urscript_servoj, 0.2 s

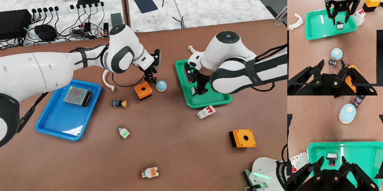R joints -4 20 25 -135 -20 152 -52, 460 -323 54, 2 -1 -100, 100 1 2, 69. L joints -22 68 -39 -61 16 135 59, 551 -106 76, -10 -44 -89, -97 24 -1, 65. Camera 144 10 723, 42 -5 -91, -14 -99 -1
servoj([-0.0683, 0.3531, 0.4415, -2.3485, -0.3445, 2.6613, -0.9037]) # right
rq_move(57) # right
servoj([-0.3798, 1.1910, -0.6757, -1.0712, 0.2757, 2.3541, 1.0347]) # left
rq_move(69) # left

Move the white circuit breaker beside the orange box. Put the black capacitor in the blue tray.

servoj([-0.0985, 0.0958, 0.5503, -2.5186, -0.2524, 2.5544, -1.0267]) # right
rq_move(58) # right
servoj([-0.3748, 1.1829, -0.6774, -1.0857, 0.2755, 2.3565, 1.0339]) # left
